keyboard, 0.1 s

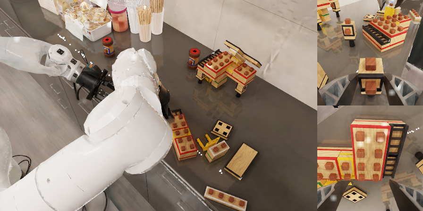R 37 698 525, 40 91 10, -25 1 97, 58. L -151 739 637, 83 50 -23, -27 0 -96, 31. Camera 807, 0 78 63, 100 0 0

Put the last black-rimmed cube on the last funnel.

L> a1 f3 x31
